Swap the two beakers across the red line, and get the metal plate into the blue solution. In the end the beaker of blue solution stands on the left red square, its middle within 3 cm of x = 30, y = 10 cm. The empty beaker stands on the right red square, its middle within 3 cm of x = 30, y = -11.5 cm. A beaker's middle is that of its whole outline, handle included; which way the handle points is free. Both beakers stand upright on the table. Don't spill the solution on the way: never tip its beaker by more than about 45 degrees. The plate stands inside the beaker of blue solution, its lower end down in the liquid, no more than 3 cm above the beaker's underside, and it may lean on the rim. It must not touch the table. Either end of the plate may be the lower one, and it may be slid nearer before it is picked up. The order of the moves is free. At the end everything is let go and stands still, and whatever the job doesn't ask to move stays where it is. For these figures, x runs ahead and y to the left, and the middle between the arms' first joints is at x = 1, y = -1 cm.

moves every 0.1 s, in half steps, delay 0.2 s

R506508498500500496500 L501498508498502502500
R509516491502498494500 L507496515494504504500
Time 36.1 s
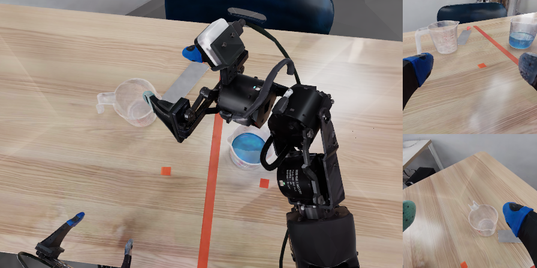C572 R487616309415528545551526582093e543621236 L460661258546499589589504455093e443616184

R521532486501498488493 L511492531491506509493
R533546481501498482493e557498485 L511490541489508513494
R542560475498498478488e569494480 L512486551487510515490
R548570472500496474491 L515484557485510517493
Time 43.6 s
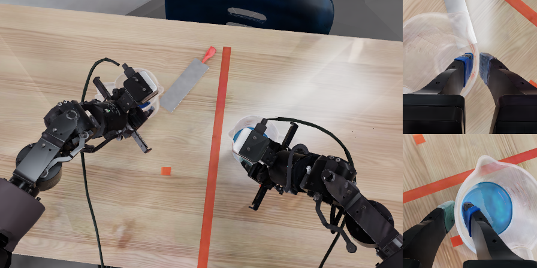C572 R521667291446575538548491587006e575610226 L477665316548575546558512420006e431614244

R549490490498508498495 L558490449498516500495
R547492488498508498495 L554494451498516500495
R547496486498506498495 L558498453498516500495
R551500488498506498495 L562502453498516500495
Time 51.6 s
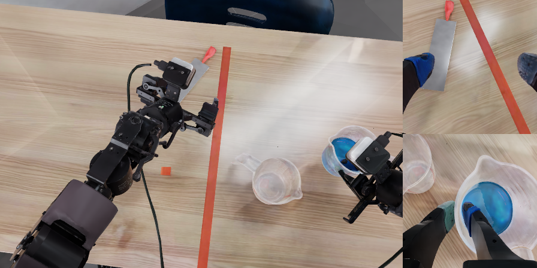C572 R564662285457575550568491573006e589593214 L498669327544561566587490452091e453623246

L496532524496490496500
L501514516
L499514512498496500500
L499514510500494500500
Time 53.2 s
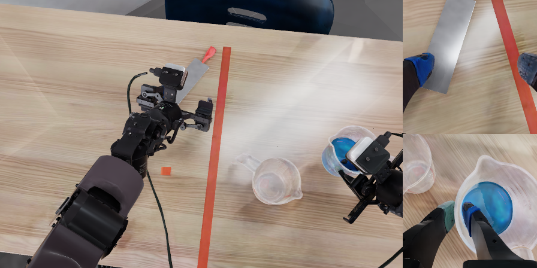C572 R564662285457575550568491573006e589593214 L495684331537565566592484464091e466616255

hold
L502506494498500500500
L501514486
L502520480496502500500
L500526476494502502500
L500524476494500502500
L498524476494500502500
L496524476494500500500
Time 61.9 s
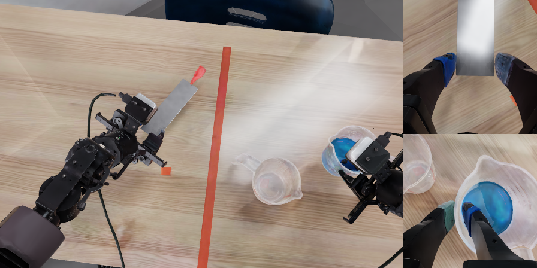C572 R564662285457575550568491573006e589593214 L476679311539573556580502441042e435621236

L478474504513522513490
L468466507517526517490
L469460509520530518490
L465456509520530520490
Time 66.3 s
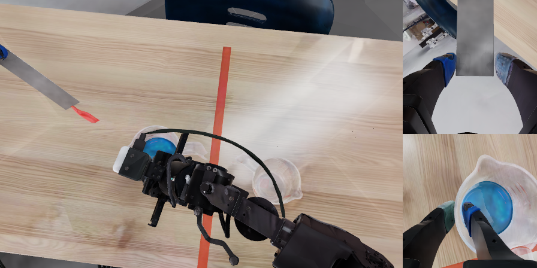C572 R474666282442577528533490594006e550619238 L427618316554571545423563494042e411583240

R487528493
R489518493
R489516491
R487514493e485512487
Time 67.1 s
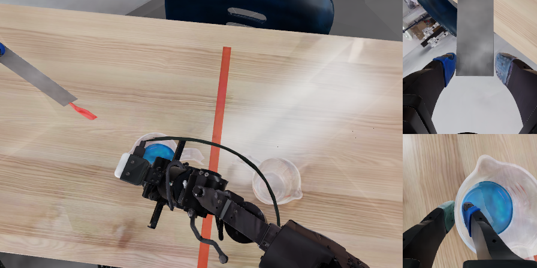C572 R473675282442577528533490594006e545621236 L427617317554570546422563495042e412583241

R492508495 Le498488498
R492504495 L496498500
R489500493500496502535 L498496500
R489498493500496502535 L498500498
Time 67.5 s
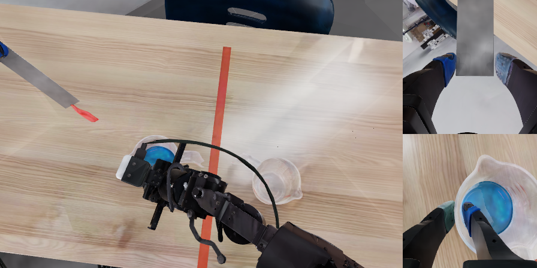C572 R473677282442577528533491594006e544622235 L428618316555571544422563495042e412582241

R491500493498498502526
R494500495498498500507
R493500493
R496500494
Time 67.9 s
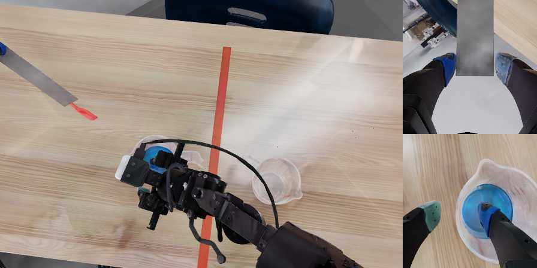C572 R471676282441575528533491594039e544622235 L427618317554571545422563495042e412582241

hold
hold
hold
hold
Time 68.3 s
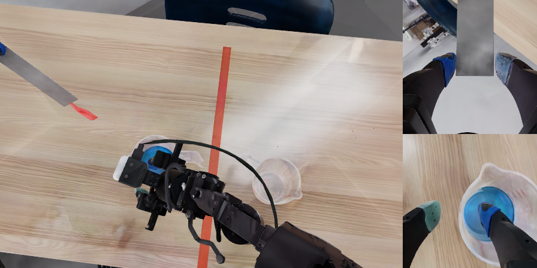C572 R471676282440575527532491594039e544622235 L427618317554571545422563495042e412582241

hold
R502492500 L504500500
R504484500 L506500498500502502490
R508466497 L515502493500502504490
R516454499 L521506488
R530444500 L529508484502500504490
R542440499 L532514479500500504490
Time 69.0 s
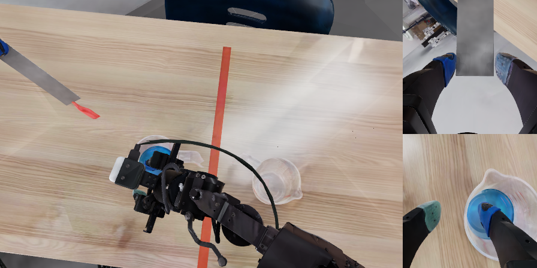C572 R470672280440576526531492595039e545622235 L429617316554570546422562497042e411582239

R534462503 L523512482
R546472504 L519510484498502504490
R562472501 L523510486
R562474503 L525510486500502504490
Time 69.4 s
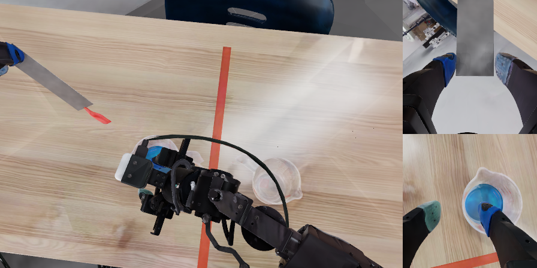C572 R475662279439575526531492595039e552621234 L434618314552571548420560498042e409581235

R568482502 L525512484500500504490
R574482498 L527514482500500506490
R582484501 L528516478
R584486499 L532518477500502506490
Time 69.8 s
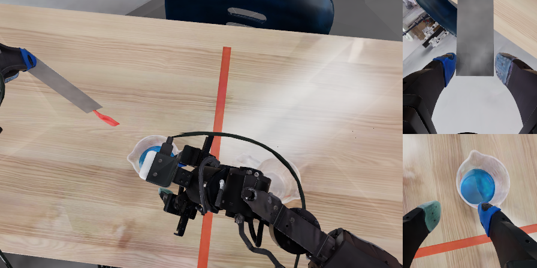C572 R486657279439575526530492595039e561618231 L439618312550571549419558499042e409580233

R584486497 L534520475501500508490
R584486497 L538520473501502508490
R586486497 L538524473501502508490
R584484497 L538526473501500508490
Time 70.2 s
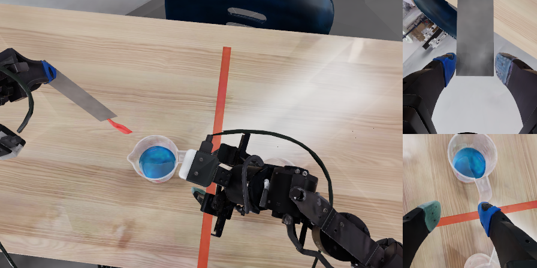C572 R500653278439575526531492595039e572613227 L445621309548572551417555500042e408579230

R574488498 L534524473501502508490
R570488498 L536530473503502510490
R566486497 L538538473503500512490
R546492500 L540548471503502510490
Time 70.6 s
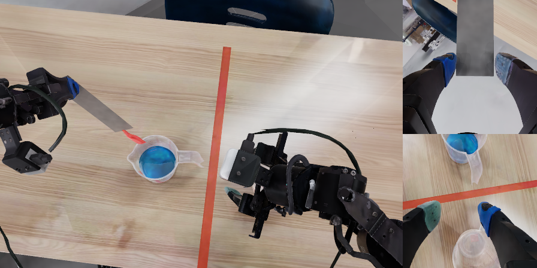C572 R514650278440575527531491595039e580606222 L452624305544573553414551501042e407579229

R524498500 L538550473503504510490
R506500498e510482503 L536552473503504512490
Re508482505 L536550477503504510490
R506498502 L532550479501504508490
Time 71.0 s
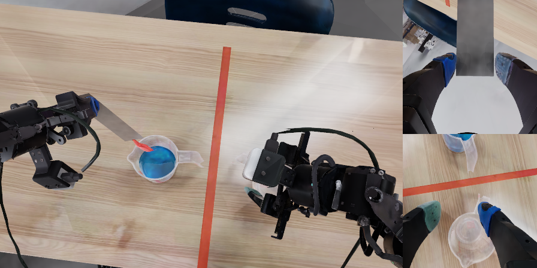C572 R520649277440576527532491595039e584602219 L458632301537574557410543502042e408580230

R504496506 L528548480501502508490e509536511
L523544482e509536507
L523542484500502502490
L513534485
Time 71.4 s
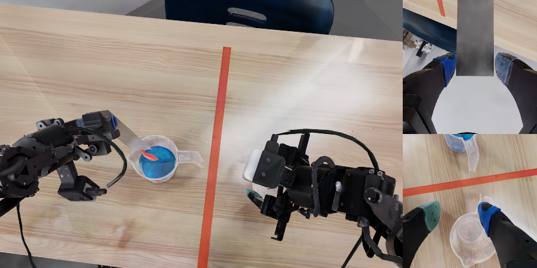C572 R521649277440576527531492595039e584601220 L462640299532574559407537503042e409584232

Re506486505 L509524491
Re506486505 L507522493
L506524496498500502490
L506520496
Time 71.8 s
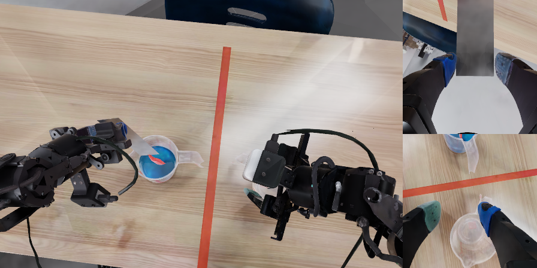C572 R521649277440576527532492595039e585600220 L465645297532574559407537504042e410588233

L504520496500500504490
L504520496
L505520494
L504514496
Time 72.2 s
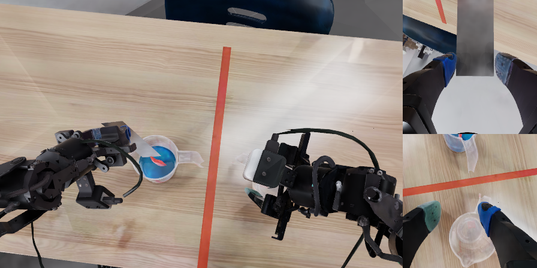C572 R521649277440576527531491595039e585599221 L466647297531574560407536505042e410589234

Re504490504 L502510496
Re504490504 L500506498
L500506498
L500506498
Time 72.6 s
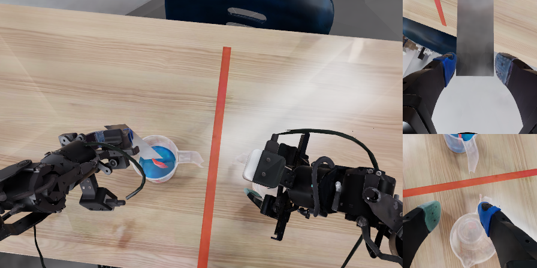C572 R521649277440576527532492595039e585598221 L466649296531574559407535505042e411591234

L500506498
hold
hold
hold
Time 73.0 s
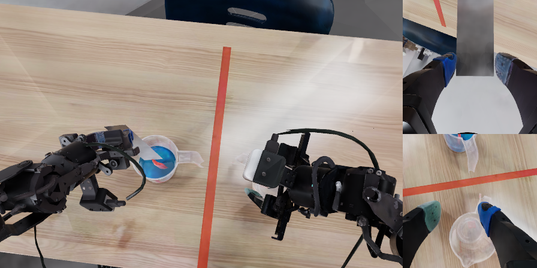C572 R521649277440576527531491595039e585598221 L466650296531574559406535505042e411591234

hold
L500500500500500500534
L500500500500500500534
L500500500500500500524
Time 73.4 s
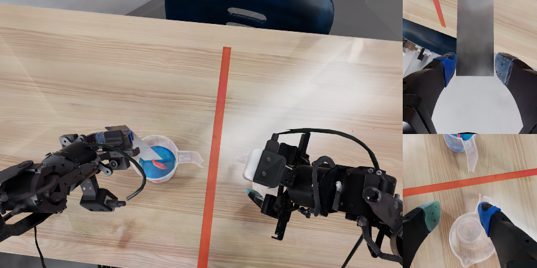C572 R521649277440576527531491595039e585598221 L466650296531575559406535505046e411591235

L500500500500500500506
hold
hold
hold
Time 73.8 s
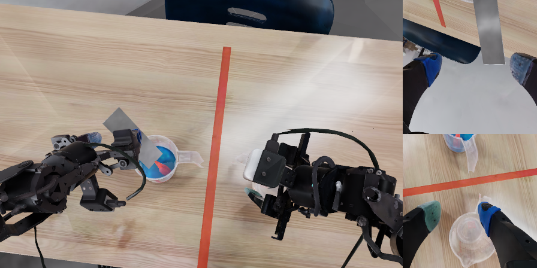C572 R521649277440576527531491595039e585598221 L466650296531575559406535505075e411591234

L498494498
L498490494
L493478489
L491468485
L480458482
L472448482
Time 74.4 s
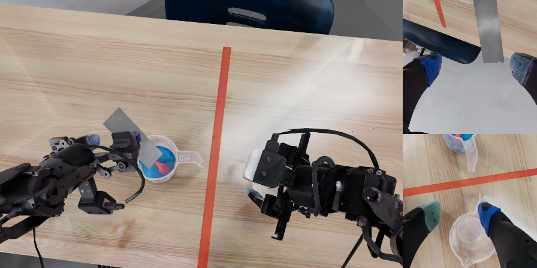C572 R521649277440576527531491595039e585598221 L466649294531575559406535505075e410589233

L465442487
L463444491
L464450497
L466456501
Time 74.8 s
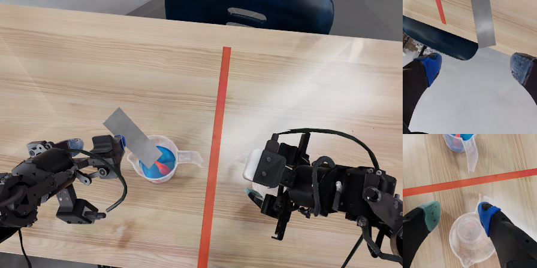C572 R521649277440576527532491595039e585598221 L461640290531576558406535504075e407581227

L480472502
L492486503
L502492500
L502492500
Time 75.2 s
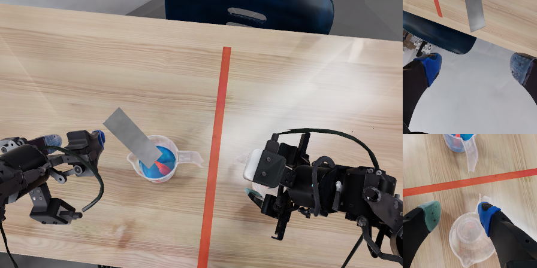C572 R521649277440576527532491595039e585598221 L455635290530576558406534504075e406575222

L502494500
L504494500
L502496500
hold
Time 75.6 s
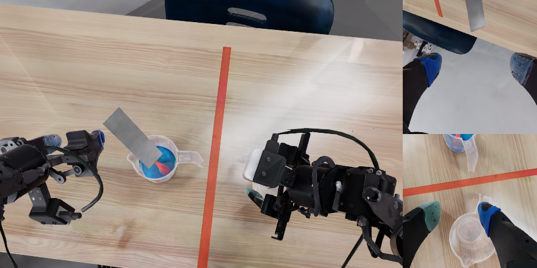C572 R521649277440576527532491595039e585598221 L455634290530575558406534504075e406575222

hold
hold
hold
hold
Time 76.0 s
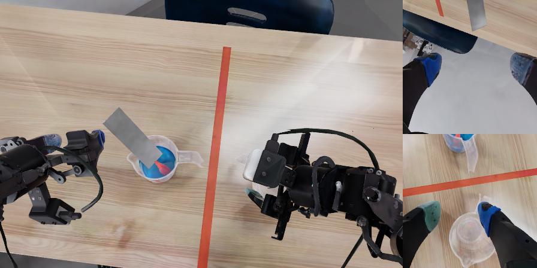C572 R521649277440576527532491595039e585598221 L455634290530575559406535504075e406575222

hold
hold
hold
hold
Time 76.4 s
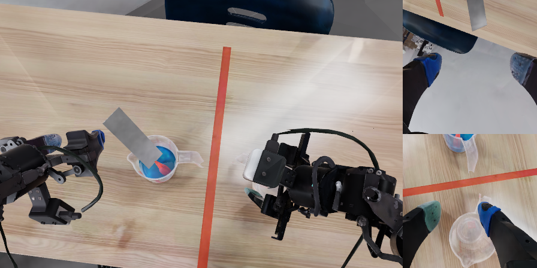C572 R521649277440576527532491595039e585598221 L455634290530575559406535504075e406575222

hold
hold
hold
hold
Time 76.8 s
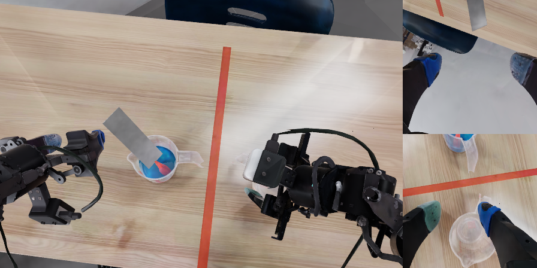C572 R521649277440576527532491595039e585598221 L455634290530575559406535504075e406575222

hold
hold
hold
hold
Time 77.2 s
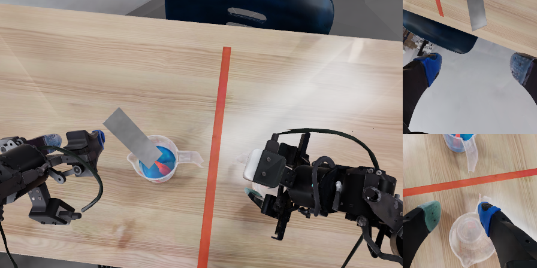C572 R521649277440576527532491595039e585598221 L455634290530575559406535504075e406575222

done
